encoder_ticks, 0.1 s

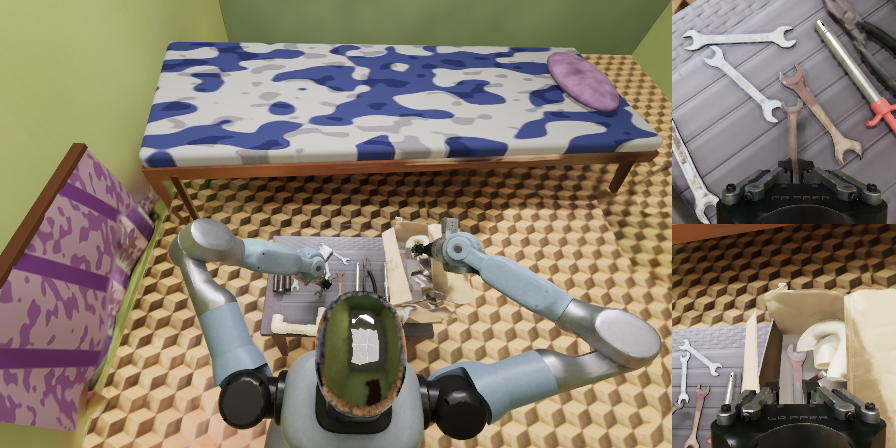R joints -105 -21 77 120 148 -29 46, 492 -231 260, 49 18 -85, 5 -98 -18, 24. L joints 128 64 -70 -106 -135 25 -28, 447 80 49, 19 -13 -97, -58 -81 0, 7. Camera -116 40 1278, 57 0 -82, 2 -100 1
853,1805,2918,3417,3735,1714,2570,24,3509,2772,1246,846,515,2338,1735,7

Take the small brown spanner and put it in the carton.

851,1806,2921,3421,3735,1726,2552,32,3500,2756,1240,839,512,2335,1746,0
